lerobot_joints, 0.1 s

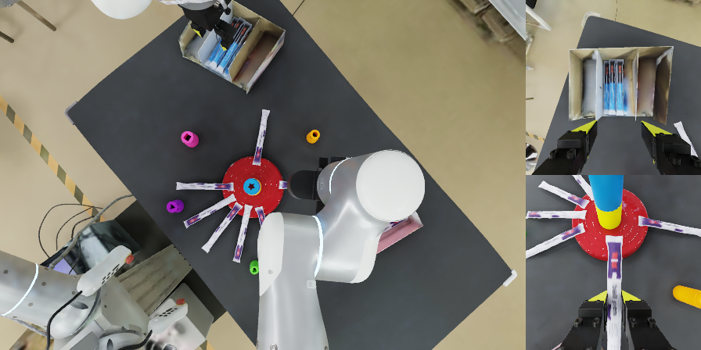R joints 24 -60 -6 79 -30 23 -93, 703 -82 78, -11 10 -99, 70 72 -1, 16. L joints -17 -50 33 62 22 19 -21, 745 349 153, 0 0 -100, 33 -94 0, 59. Camera 601 -7 845, 3 4 -100, 77 -64 0
{"right_j1.pos": 24.2, "right_j2.pos": -60.0, "right_j3.pos": -6.4, "right_j4.pos": 78.6, "right_j5.pos": -29.6, "right_j6.pos": 23.0, "right_j7.pos": -93.3, "right_grip.pos": 19, "left_j1.pos": -17.3, "left_j2.pos": -50.0, "left_j3.pos": 33.0, "left_j4.pos": 62.4, "left_j5.pos": 21.6, "left_j6.pos": 19.2, "left_j7.pos": -21.4, "left_grip.pos": 69}

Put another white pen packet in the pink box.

{"right_j1.pos": 25.3, "right_j2.pos": -56.8, "right_j3.pos": -8.3, "right_j4.pos": 79.1, "right_j5.pos": -28.8, "right_j6.pos": 23.1, "right_j7.pos": -86.1, "right_grip.pos": 0, "left_j1.pos": -17.3, "left_j2.pos": -50.0, "left_j3.pos": 33.0, "left_j4.pos": 62.4, "left_j5.pos": 21.6, "left_j6.pos": 19.2, "left_j7.pos": -21.4, "left_grip.pos": 71}
